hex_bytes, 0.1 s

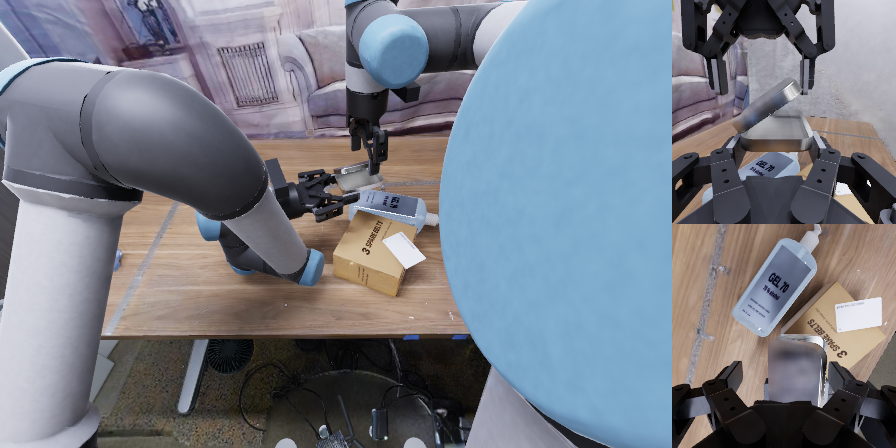R 49 391 544, 0 100 -1, 35 -1 -94, 85. L 13 439 512, 94 1 34, 34 0 -94, 60. Camera 633, -2 73 68, 100 2 0

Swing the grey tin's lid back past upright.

8007A27BB800800800000800800800800800800C54
